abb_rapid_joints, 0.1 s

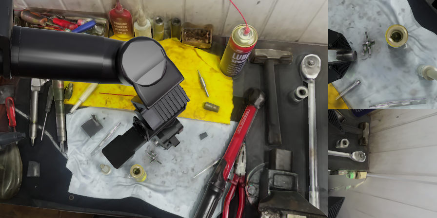R joints 1 -17 -18 -136 8 73 45, 487 -333 199, 79 21 -58, 27 -96 2, 103. L joints -77 26 -103 -89 -40 -48 -60, 348 54 17, 1 0 -100, 50 86 0, 20. Camera 173 -10 848, 28 9 -95, 31 -95 0
T_ROB_R: MoveAbsJ [0.5,-17.3,-17.6,-135.9,8.0,72.7,44.5], vmax, fine, tool0;
T_ROB_R: g_MoveTo 103.0;
T_ROB_L: MoveAbsJ [-77.3,25.6,-103.3,-88.9,-40.3,-47.5,-60.0], vmax, fine, tool0;
T_ROB_L: g_MoveTo 19.5;

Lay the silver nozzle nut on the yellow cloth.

T_ROB_L: MoveAbsJ [-77.1,26.0,-103.2,-89.4,-40.1,-47.0,-60.3], vmax, fine, tool0;
T_ROB_L: g_MoveTo 8.0;
